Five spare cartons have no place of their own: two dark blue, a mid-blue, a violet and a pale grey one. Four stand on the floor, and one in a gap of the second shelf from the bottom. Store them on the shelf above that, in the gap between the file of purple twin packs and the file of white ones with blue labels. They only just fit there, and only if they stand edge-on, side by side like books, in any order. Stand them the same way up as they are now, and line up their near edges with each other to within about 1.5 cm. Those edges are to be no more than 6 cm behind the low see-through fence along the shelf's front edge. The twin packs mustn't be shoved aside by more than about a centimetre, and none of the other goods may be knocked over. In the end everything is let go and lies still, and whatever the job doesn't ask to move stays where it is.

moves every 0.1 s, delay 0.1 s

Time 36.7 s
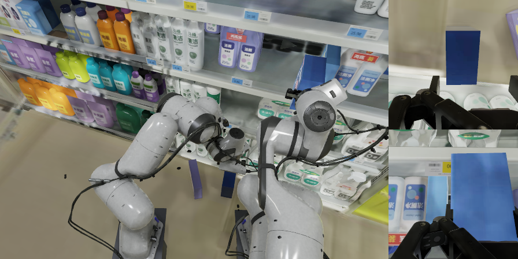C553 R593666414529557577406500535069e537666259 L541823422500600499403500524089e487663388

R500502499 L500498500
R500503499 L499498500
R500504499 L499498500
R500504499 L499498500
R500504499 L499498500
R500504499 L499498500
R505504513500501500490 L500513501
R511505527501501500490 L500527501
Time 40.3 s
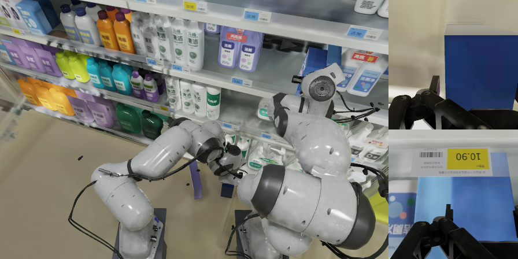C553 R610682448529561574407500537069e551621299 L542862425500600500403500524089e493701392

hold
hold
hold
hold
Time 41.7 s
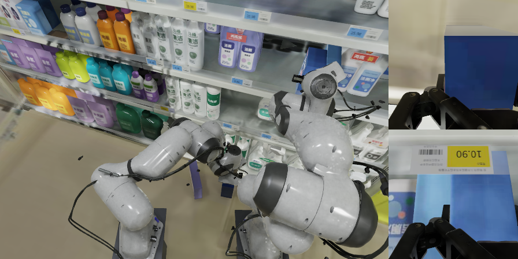C553 R610682448528561574407500536080e552621299 L542862424500600500403500524073e493700392

R493505488499500501505 L497447494500499500460
R489508478498499501500 L495423491500499500460
R485509467497499501500 L491402490500498500460
R482511458497499501500 L487390488499497500490
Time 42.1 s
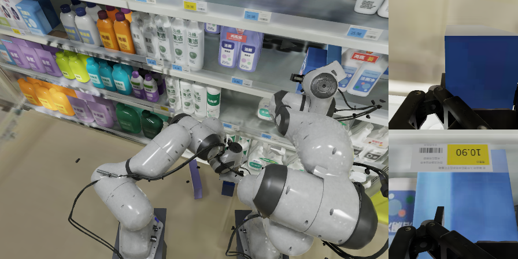C553 R610681447528562573407500536090e551622297 L543853425500600500403500524069e493692391

R482511459 L477386488498494501490
R484511463 L469386487497491502490
R488511472499500500460 L460389490496488501490
R492513480499500500460 L454392493496485501490
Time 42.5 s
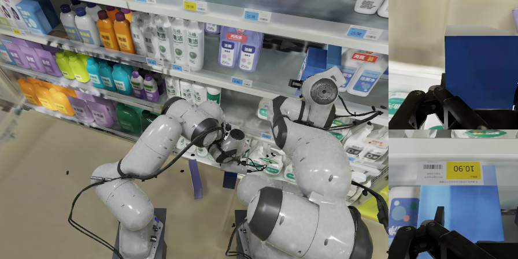C553 R606681440527563572406500535088e548627288 L542825425500600499402500520069e488666389

R499513493498500500460 L448397498496482501490
R504514504498500499460 L444400501496479501490
R508514513498500500465 L442403504496477500490
R510513520499501500474 L441406506496476500490
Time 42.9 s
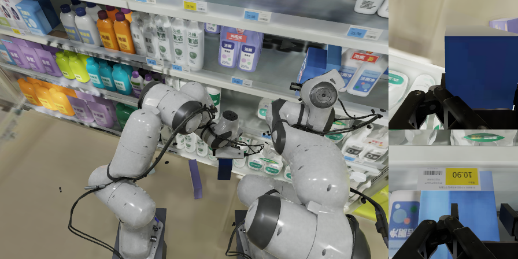C553 R605683438526564572406500535053e548628286 L530798428500600495400500503068e475644383

R512510526500501499483 L441407507496475499490
R513510529500500499492 L442409508496475499490
R511510527 L444409509497476499490
R510509525 L445409509497476499490
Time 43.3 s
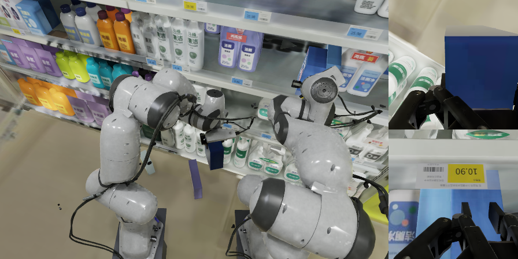C553 R608684443527565572406500535032e550624293 L515773432502599488402499478068e459628373

R507508519 L452407508497476498490
R505506512 L457406508497475498490
R503505507 L467403506496475497490
R501505504 L476401505496475497490
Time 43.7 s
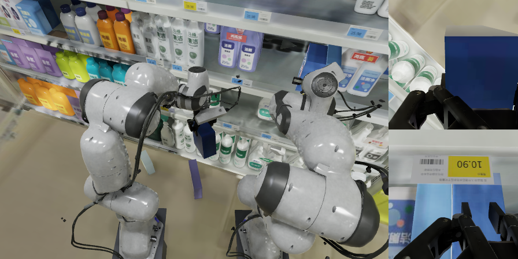C553 R610685448527565571406501535032e553621299 L502748436507598483410500457068e448619360

R500505503 L489400504495475496490
R500505502 L499400503495476496490
R500505502 L508408501495479496490
R500505502 L513415501495481496490
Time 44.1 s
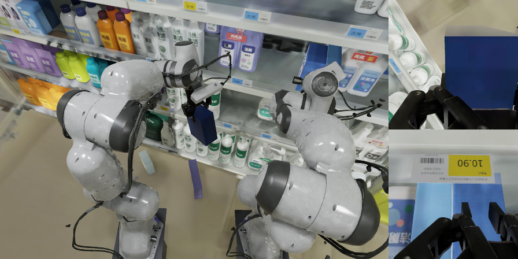C553 R610685448527565571406501535032e553620300 L500720436516596479421500439068e441615347

R500505502 L513430501496483496490
R500505502 L512441503496485497490
R500505502 L507457504497488498490
R500505500 L503468505498490499490
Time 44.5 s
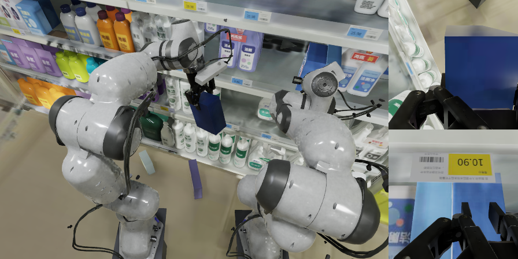C553 R611685449527565571406501535032e553620301 L506699434524594477429501430068e439614342

R499504499 L498480506499492500490
R499503498 L495488507500493501490
R499502498 L494492507500494501490
R499502498 L493494507500495501490
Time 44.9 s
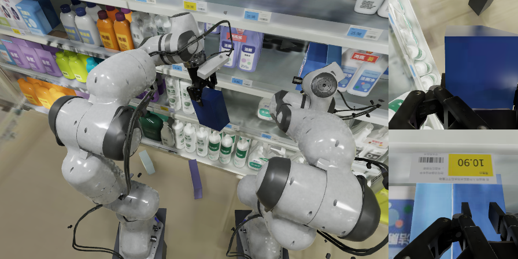C553 R611685449527564572406501535032e553620302 L508694434526593476431500427068e439614342

R499502498 L493494507501495501490
R499502498 L493494507501495501490
R499502498 L493494507501495501490
R499502498 L493494507501495501490
R499502498 L493494507501495501490
R498502498 L493494507501495501490
R499501498 L494494506501496501490
L495496504501497501490
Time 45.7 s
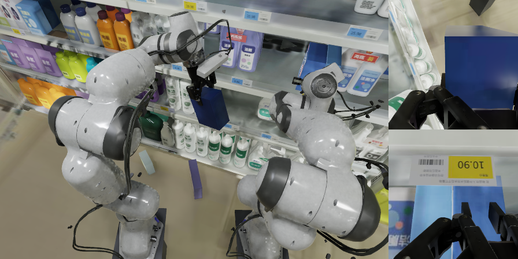C553 R611686449527564572406501535032e553620302 L507694435527593476433500426068e439614342

L497498502
hold
hold
hold
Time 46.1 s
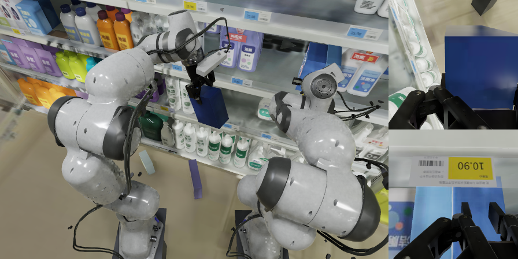C553 R611686449527564572406501535032e553620301 L507693436527594477435500424068e439614342

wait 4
R495491488
R491483477
R484470458
R478461442
R470461435498496501500
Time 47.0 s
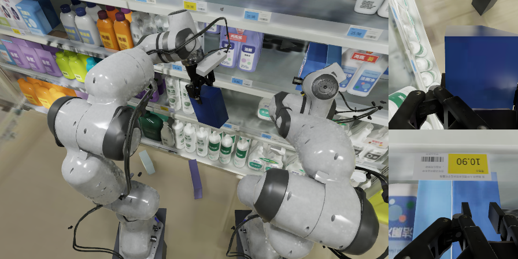C553 R609681444527564572406500535032e551624294 L506693436527594477435500424068e439614342

R464465433497491501500
R453478438495480501540
R445489443494472502540
R435497449492464503540
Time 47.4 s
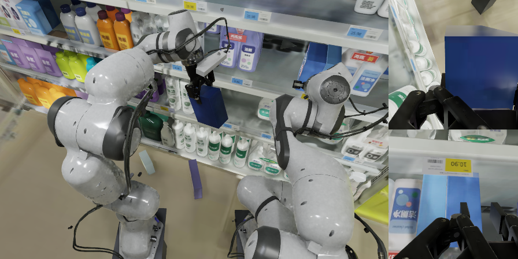C553 R602671430523566572404502528035e547639274 L506693436526594478435500424068e439614342

R429501453491460503540
R423507460490458502537
R420511466490458500528
R416519476489459498519
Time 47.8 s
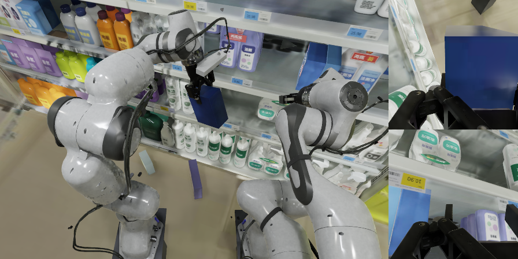C553 R580673415492573568401502486074e563658259 L506693436526594478435500424068e439614342

R414527484488459497511
R412535492488460495500
R411540497487461494500
R416540506488468494500
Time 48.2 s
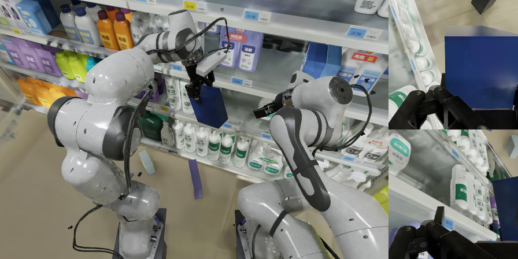C553 R555682410469580552416502446089e581660261 L506693436526594478435500424068e439614342

R422537514489473493500
R437530525493483494500
R449525532495491495500
R465516532496497497500
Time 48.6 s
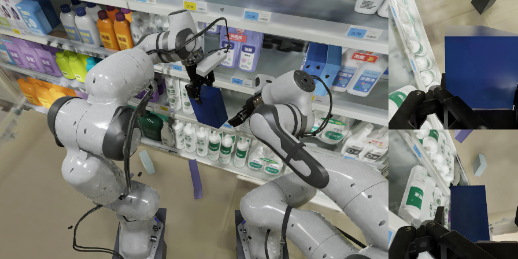C553 R534692411461584537433501426089e594650273 L506693436526594478435500424068e439614342

R476509528497500498500
R486501521
R492497515
R495494510
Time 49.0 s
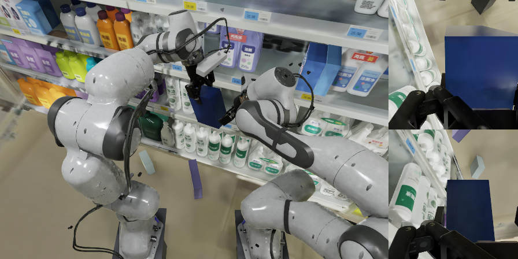C553 R525698417461586533436500423089e593638285 L506693436526594477435500424068e439614342

R496493508
R497493507
R496493506
R496494506
R496494506
R496494506
R496494506
R496494506
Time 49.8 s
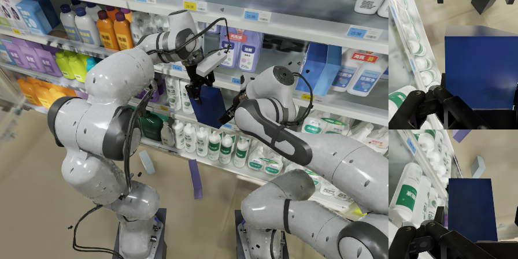C553 R525698419462586533436501423089e592636286 L506693436526594478435500424068e439614342

R498495506
R499497505
R501499503
R501500502
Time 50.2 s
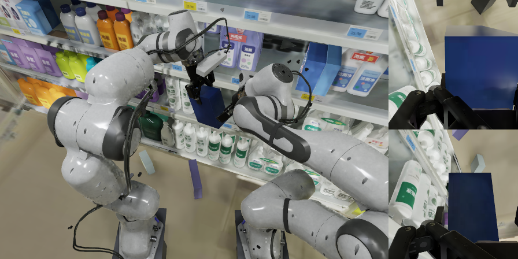C553 R523696420462586533435500424089e591635287 L506693436526594478435500424068e439614342

R502500501
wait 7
R502500500
R494504507
R486508514
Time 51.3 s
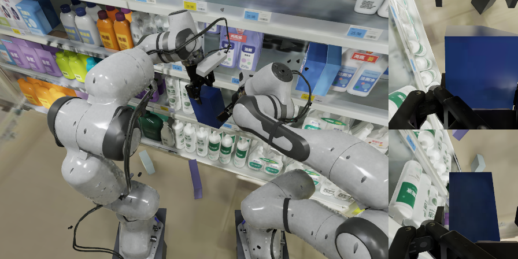C553 R523696420462586533435500424089e591634288 L506693436526594478435500424068e439614342

R478512522501500500500
R471515526
R471514523
R474512519499498501500
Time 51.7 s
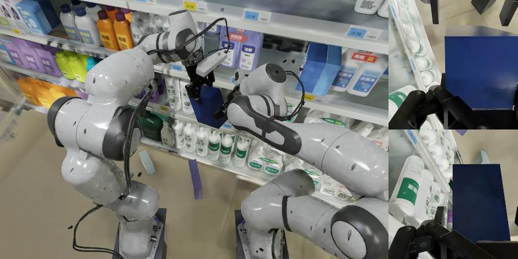C553 R519699425462586535434501425089e588629293 L506693436526594478435500424068e439614342

R482507513
R489503507
R493500503500499501460
R495498500500498501460
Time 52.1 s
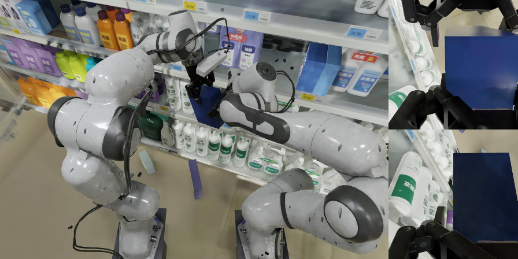C553 R515702429462586534434501425088e586625301 L506693436526594478435500424068e439614342

R495498499500498501460
R495499499500498501460
R496499499500499501460 L500499496
R496499499500499501460 L500499496
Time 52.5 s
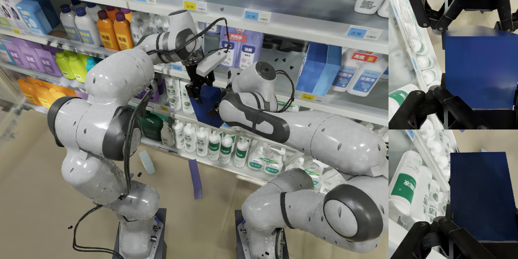C553 R515701430462586534434501424069e586624301 L506693437526594479435501424068e439614342

R496499499500499501460 L500499496
R496499499 L500499496
R496499499 L500499496
R496499499 L500499496
R496499499 L500499496
R497499499 L500497497499501500521
